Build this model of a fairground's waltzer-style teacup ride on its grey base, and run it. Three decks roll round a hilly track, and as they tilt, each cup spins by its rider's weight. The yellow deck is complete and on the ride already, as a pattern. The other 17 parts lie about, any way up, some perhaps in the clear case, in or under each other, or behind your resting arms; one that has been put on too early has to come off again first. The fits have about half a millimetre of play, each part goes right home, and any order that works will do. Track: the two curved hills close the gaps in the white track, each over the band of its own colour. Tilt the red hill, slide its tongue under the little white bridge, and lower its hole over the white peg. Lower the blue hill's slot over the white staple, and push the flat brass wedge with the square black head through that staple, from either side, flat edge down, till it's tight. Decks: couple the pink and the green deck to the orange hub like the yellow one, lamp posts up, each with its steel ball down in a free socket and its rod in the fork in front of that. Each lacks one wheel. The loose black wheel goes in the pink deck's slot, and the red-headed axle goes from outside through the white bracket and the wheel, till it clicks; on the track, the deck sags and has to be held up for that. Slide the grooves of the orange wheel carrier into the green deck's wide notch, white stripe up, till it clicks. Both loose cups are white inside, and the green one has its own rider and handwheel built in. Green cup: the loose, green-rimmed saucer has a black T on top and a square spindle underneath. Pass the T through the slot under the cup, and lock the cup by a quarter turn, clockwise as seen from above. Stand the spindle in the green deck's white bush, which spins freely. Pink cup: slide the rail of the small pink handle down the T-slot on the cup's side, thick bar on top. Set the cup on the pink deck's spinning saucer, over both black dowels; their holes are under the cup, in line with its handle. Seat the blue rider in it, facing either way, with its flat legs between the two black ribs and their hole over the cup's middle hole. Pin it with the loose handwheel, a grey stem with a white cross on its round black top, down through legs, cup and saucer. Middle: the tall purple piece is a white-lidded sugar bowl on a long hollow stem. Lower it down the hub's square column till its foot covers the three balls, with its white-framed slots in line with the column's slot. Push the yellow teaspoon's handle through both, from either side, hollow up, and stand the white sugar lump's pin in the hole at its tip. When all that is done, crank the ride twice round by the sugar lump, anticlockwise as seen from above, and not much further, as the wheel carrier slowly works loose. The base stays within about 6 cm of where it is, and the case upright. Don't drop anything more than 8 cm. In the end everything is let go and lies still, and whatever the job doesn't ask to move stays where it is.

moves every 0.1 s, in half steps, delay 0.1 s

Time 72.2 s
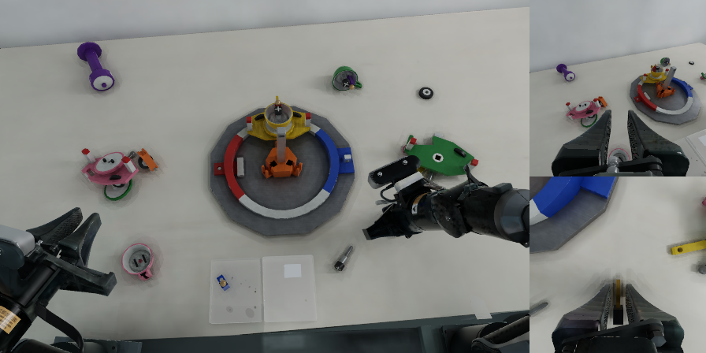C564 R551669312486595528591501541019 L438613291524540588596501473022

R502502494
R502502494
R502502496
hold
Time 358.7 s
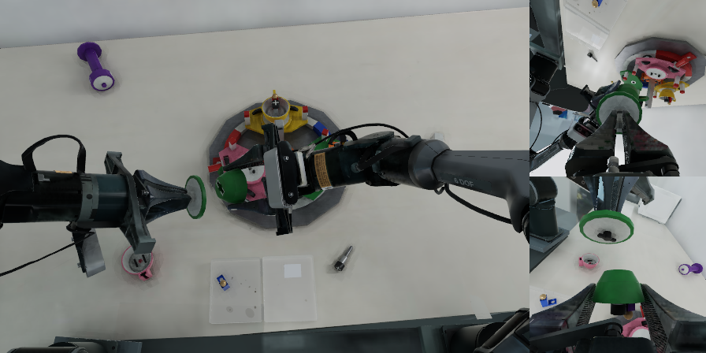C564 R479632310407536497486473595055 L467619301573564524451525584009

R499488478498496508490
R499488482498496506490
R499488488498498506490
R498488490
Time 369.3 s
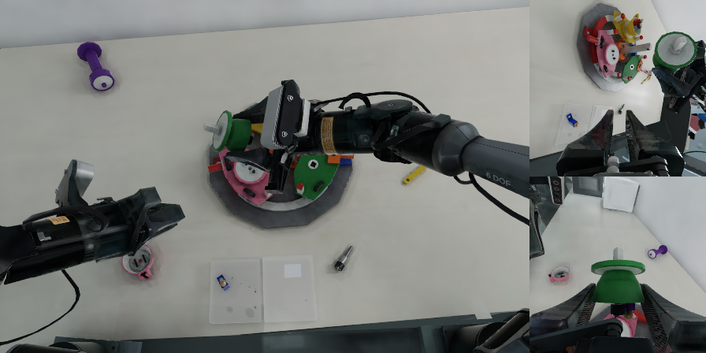C564 R482619326410538521517486598055 L464622295561565546563425520018

R531474566490536505490 L469510488521506527500
R534472572488540507490 L465510488525506529500
R540472582486548509490 L458508490528506533500
R546470588483550513490 L456506492530506536500
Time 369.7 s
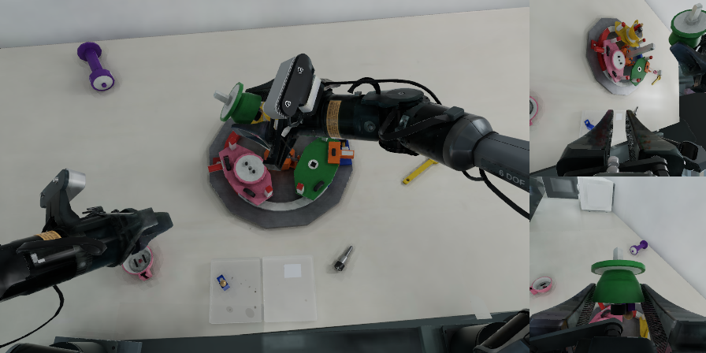C564 R486614335414537535534491594055 L460622293554567551575434508018

R550478585481550513490 L456502496532506536500
R554486583481550513490 L454498498532506534500
R556492577479550513490 L454494500534504534500
R558496573479550513490 L456494502534506534500
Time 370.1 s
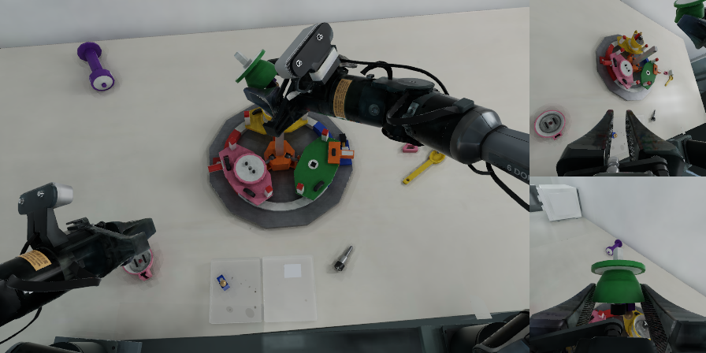C564 R493611347422535552557502582055 L454622291545565561585448493018

R563502567479548515490 L454490504536504534500
R565504565477548515490 L456486504536504534500
R567510559477546513490 L456482506536502534500
R567514553475546513490 L456478506538502534500
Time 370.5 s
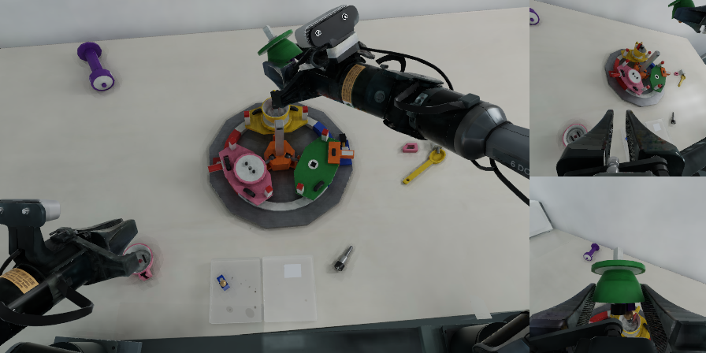C564 R501611357434536566574515565055 L448620291537560571592466481018

R566520547473544513490 L458476506538502532500
R566524543473544513490 L460474506538500532500
R566528537471542515490 L460470504538500532500
R564532533471542513490 L462468504538500532500
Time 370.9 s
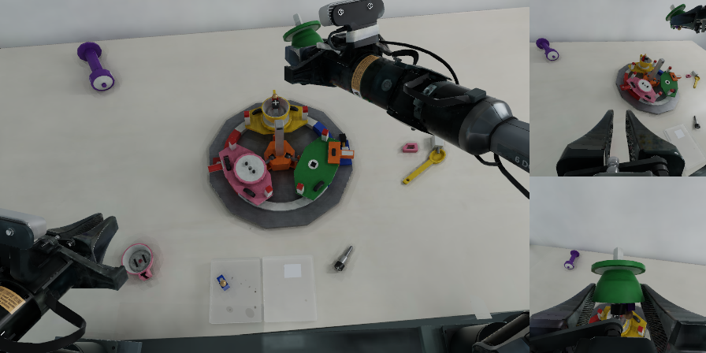C564 R510613363448541575585528544055 L443616291529550582596486474018

R547526522478530509490 L470478505527500521500
R541526518480528509490 L482488503515500513500
R539528516480524507490 L488496503508498504500
R539528516480524507490 L492498504
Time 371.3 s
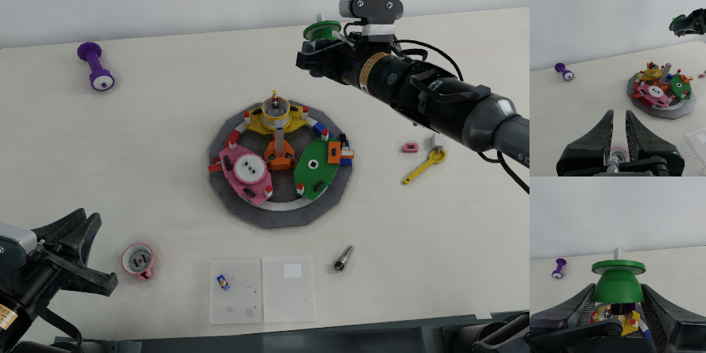C564 R517615365457547577589538526055 L439613291524542588596502472018

R533524514484518505490 L494498504
R527524511484516503490 L494498502
R526524509486514501490 L496500502
R524524507486514501490
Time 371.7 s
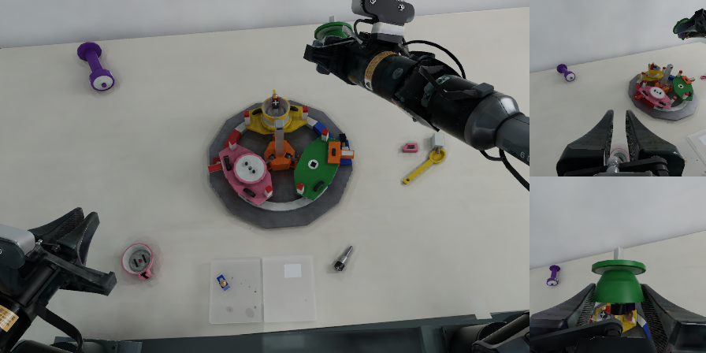C564 R521617366463550578589543515055 L438613292524541588596502473018

R524526507486512501490
R524526507486512501490
R524524507486512501490
R518522507488510499490
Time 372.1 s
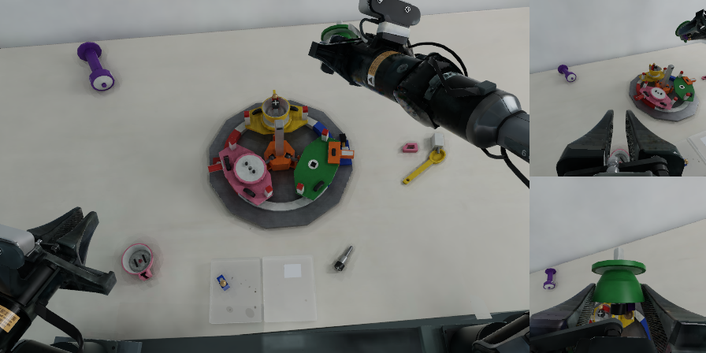C564 R524619366466554577588546507055 L438613292523540589596502474018

R514518505492506498490
R510516506496504498490
R508516506
R508516506
